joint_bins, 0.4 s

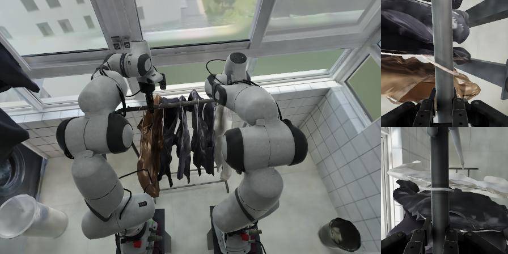R joints 19 4 -21 -125 3 137 79, 588 -244 1339, 17 0 -99, -98 -11 -17, 24. L joints 16 20 -25 -97 3 93 72, 531 147 1348, -39 -4 -92, -91 -11 39, 23. Camera -142 -19 2300, 50 -3 -86, -6 -100 0

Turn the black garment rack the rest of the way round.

127 134 129 125 132 137 125 0 128 131 128 123 130 136 128 0
